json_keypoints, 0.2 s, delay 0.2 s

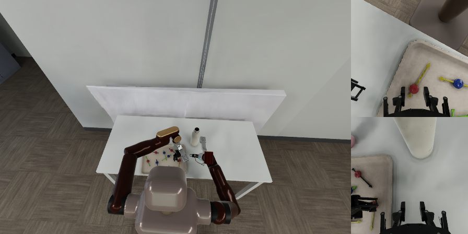R 435 -170 80, 46 24 -86, 11 -97 -21, 29. L 408 -46 53, -24 -17 -96, -50 86 -3, 37. Camera -118 -35 1232, 63 4 -77, 7 -100 1
{"right": {"points": [380.2, -198.0, 182.4, 432.6, -145.9, 84.7, 438.0, -193.5, 74.5]}, "left": {"points": [436.3, -25.1, 167.8, 393.4, -21.2, 52.2, 422.0, -70.6, 54.0]}}

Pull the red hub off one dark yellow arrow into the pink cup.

{"right": {"points": [381.3, -200.5, 182.9, 432.1, -148.9, 84.2, 437.1, -195.4, 74.1]}, "left": {"points": [441.6, -27.1, 160.5, 400.3, -17.8, 44.7, 426.7, -67.2, 44.9]}}
